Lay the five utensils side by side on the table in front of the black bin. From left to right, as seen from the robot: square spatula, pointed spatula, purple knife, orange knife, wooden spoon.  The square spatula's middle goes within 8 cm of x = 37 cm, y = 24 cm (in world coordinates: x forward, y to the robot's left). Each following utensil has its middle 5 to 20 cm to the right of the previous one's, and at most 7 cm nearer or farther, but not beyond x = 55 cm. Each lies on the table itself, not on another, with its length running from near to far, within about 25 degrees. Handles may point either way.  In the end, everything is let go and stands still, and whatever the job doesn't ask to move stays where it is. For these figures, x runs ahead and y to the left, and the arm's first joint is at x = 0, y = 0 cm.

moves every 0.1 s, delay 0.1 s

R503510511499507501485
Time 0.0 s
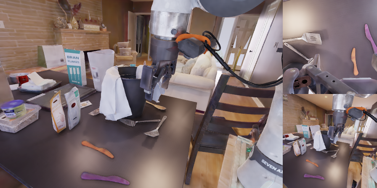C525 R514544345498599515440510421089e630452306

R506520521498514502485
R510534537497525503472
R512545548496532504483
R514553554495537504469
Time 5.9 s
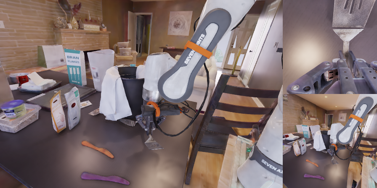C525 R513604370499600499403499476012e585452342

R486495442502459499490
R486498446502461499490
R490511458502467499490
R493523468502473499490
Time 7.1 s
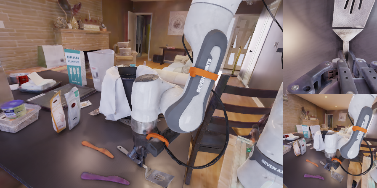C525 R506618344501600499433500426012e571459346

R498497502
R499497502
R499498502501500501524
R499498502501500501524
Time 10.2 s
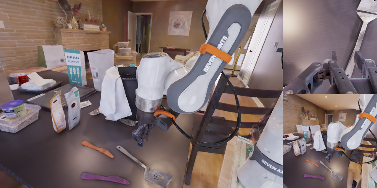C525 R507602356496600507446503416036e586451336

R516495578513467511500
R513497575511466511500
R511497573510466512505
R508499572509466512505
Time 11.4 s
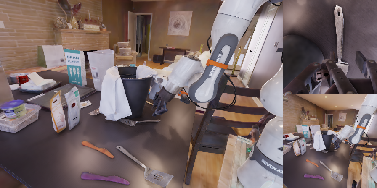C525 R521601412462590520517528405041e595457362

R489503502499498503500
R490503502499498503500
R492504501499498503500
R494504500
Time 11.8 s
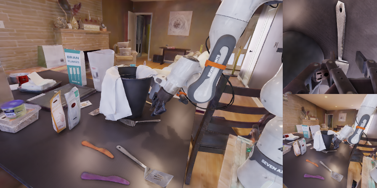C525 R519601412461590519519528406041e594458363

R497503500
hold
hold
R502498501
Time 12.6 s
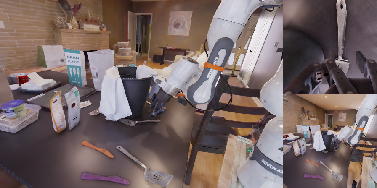C525 R518602413459589518518528406041e593460366

R501498499
R501498499
R501498499
R495510502
R488522504501502499500
R483533506
R478541505
R482540505
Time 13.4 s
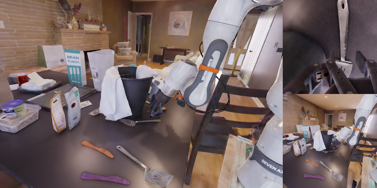C525 R515605413459589520515528405041e587461366

R487537509
R493529509
R496522508
R497516506
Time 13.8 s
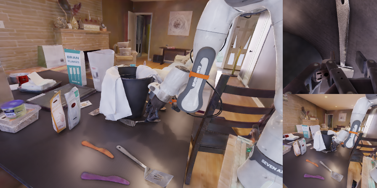C525 R512612414459589519515527405041e580466370

R498512505
R499510504
R499510503
R500510502
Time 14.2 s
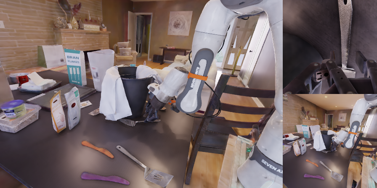C525 R511613415459589519515528405041e579468371

R500510502
R499508501e499506507
R499505501
R498502499500499501490
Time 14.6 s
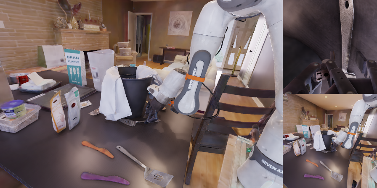C525 R512616416460590520517528406041e578469372

R499499499499499501490
R501499500499500501463
R501500501499500500470
R501501500500500500473
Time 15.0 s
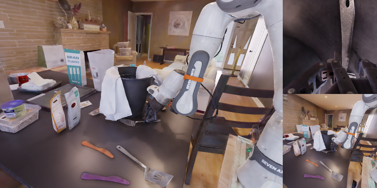C525 R511616416459589519517528406022e578470373

R500501498500500500484
R500501498500500499494
R500502497
R500502497
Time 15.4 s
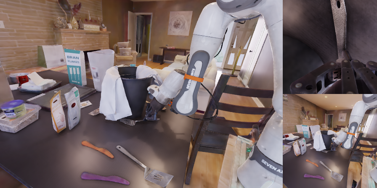C525 R511616416459589520517529406000e578470373

R500502497
R501502497
R502502498
R502502499
R503502499
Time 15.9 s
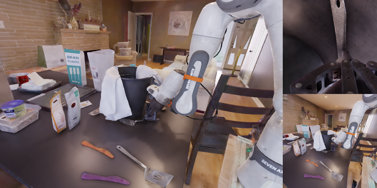C525 R510616416459589520517529406000e578470373

R503502499
R503502499
R503502499
R506494497
R510486495
R512479489495502502540
R513473483491504505540
R510475483487507508540
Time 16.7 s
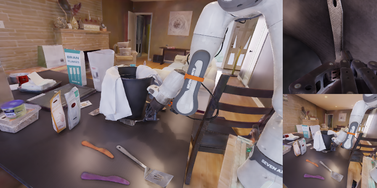C525 R511615414458589518517527405009e581469374

R508480486485510510540
R502488489484510510540
R495495489484509509540
R492499493488507507540
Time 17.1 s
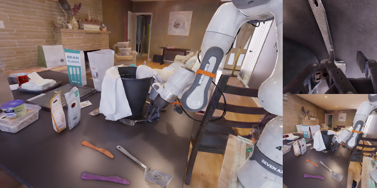C525 R512611409451587509507514401048e594469379

R491499499493504505536
R492497503496503503526
R493495504498502502516
R495493505499501501506
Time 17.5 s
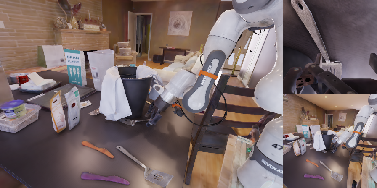C525 R511613407448585504503506400086e601473384

R498493506
R499494506
R501496504
hold
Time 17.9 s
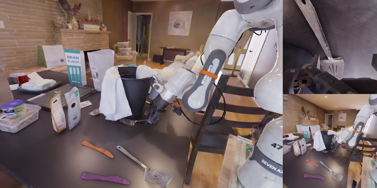C525 R510611408447585504503506400089e602473385

hold
hold
hold
hold
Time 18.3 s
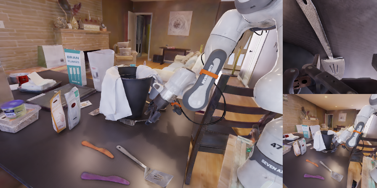C525 R510611408447585503502506400089e602473385

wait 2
R496507501
R491514502501501500500
R487518503e472512506
R483519504
R483515505
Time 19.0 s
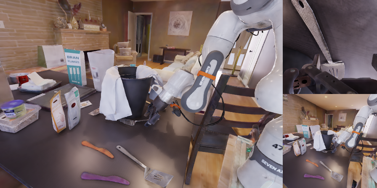C525 R509614408449586503502505400089e599474385

R488513507502499503500
R493510508502499503500
R496508508502500503500
R497506507502500502500
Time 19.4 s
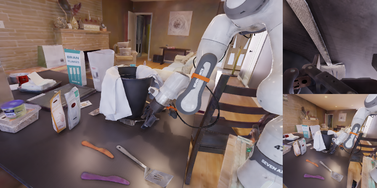C525 R506617408449586503502504400089e595477387

R498504506503500502500
R497502505503500502500
R497501505503500502500
R498501505503499502489
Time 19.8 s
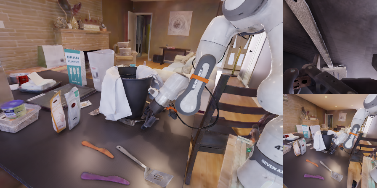C525 R506618408448586503501504400089e594478387

R499501504502499502489
R500500502501499501481
R501499501500500501490
R501498500500500500482
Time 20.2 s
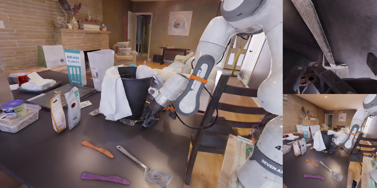C525 R505618409447585504502506400071e593478388

R501499499500500500490
R501498499500500500479
R501498499500500500484
R501498498500500500478
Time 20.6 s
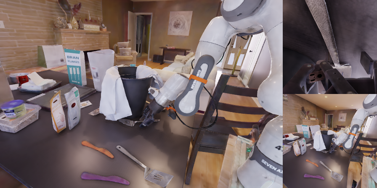C525 R505618410447585505502507400053e593478388

R501499498499500500485
R501499498499500500482
R501499498499500500490
R502499498499500500468
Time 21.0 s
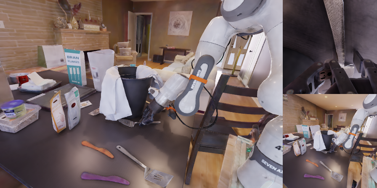C525 R505618410447584505502507400032e593478388

R502499498499500500476
R501500498500500499479
R501500498500500499487
R500500499500500499488
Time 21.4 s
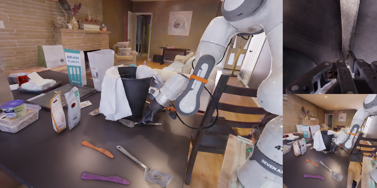C525 R505617409446584505502506400013e594478388

R500500499500500499488
R512497492
R524493485
R539490470499504498490
R551486459499508497490
R541483449499516494490
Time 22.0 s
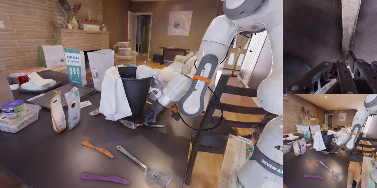C525 R510617404447585503501504400013e593475385

R527480442500523492490
R506477441501527491490
R493474443502528491490
R486475452502529493490
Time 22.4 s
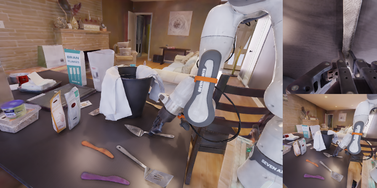C525 R517617389454588509482500402013e584468374

R482476462503528496490
R482486473503524498490
R483497480502520499490
R487506492500514500490
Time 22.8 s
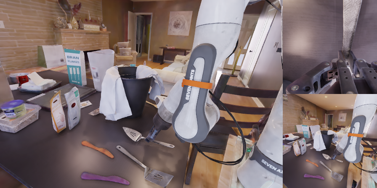C525 R513613373465591521458505410013e570461350

R489511502500509501490
R492511508499506501490
R494509510500505501490
R492505509501504501490
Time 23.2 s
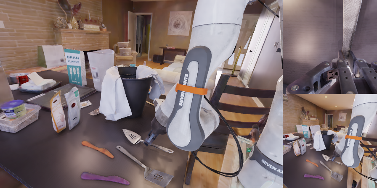C525 R512615369469592524450506414013e565462345

R491502507501504502490
R491500507501503502490
R491500506501503502490
R493500505501502502525e494502495
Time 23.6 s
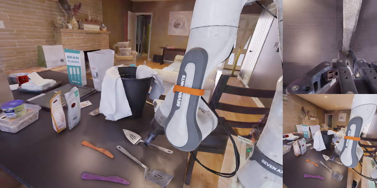C525 R512615370469592524448505415013e564463345

R495500503501502501525e495502494
R497500500501500501524
R498501497500499500514
hold
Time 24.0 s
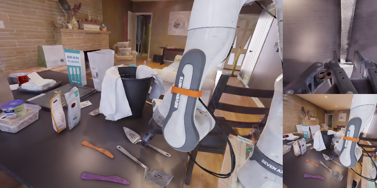C525 R510615371468591526446506416036e563464344

hold
hold
hold
hold
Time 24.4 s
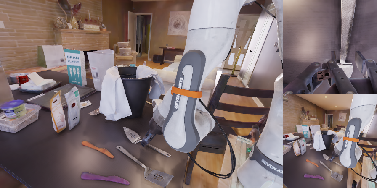C525 R510616371469591526447506416038e563464344

hold
R502486496497499501500
R505471494495499502500
R498455483491495501500
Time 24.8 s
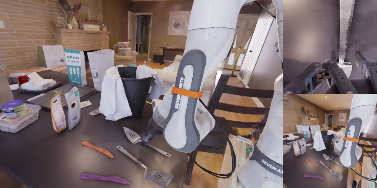C525 R509615371468591526447506415038e563464344

R494442472487491500500
R479446459486485497500
R471458453488482494500e556474488
R466474452493480489500
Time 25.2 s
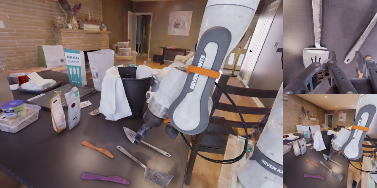C525 R501604360464593508457491410038e577455342

R456486451496480487500
R445491449499480484500
R439493445501480482500
R440498448503482481504
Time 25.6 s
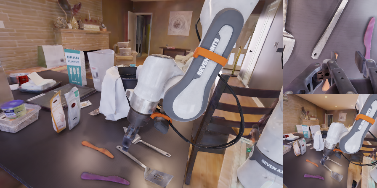C525 R489599345476597498476492403038e580454340

R442502453504483480500
R454514467503488483500
R464523477502491486500
R478523490500495491500
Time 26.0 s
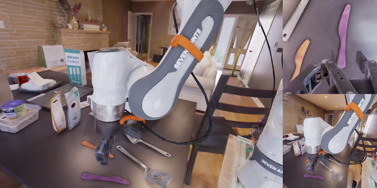C525 R475598330493600500492500400042e570459341

R487517497499498494500
R493508500500500496500
R496500501
R498496499
